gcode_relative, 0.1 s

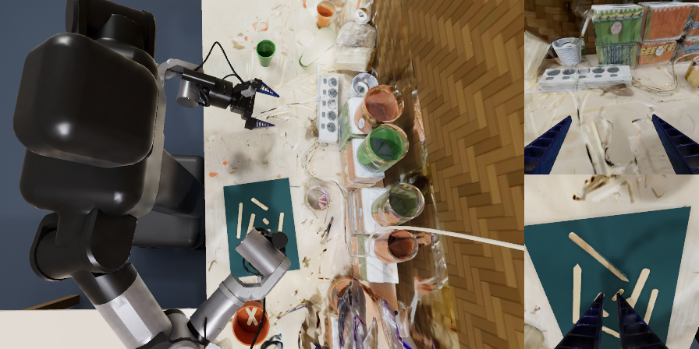R 311 -213 53, 0 0 -100, -100 -8 0, 19. L 334 228 84, 95 -12 -30, -12 -99 3, 103. Camera 309 -190 1102, -1 19 -98, 100 4 0

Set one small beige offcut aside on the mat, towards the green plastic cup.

T1 G91 G1 X-3.1 Y7.1 Z1.5 A-0.2 B0.0 C-9.1 S19.9
